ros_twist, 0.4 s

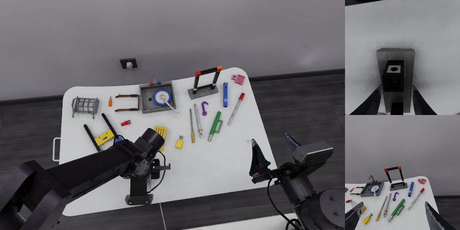R 241 -259 229, 97 13 -18, 10 -98 -19, 88. L 242 72 16, 0 0 -100, 12 99 0, 40. Camera 135 -7 743, 37 -5 -93, -13 -99 0

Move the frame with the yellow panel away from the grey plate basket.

right_twist: {linear: {x: 0.000, y: 0.000, z: 0.000}, angular: {x: 0.00, y: 0.00, z: 0.00}}
right_gripper: {position: 0.088}
left_twist: {linear: {x: 0.001, y: 0.000, z: 0.004}, angular: {x: -0.01, y: 0.00, z: 0.00}}
left_gripper: {position: 0.055}
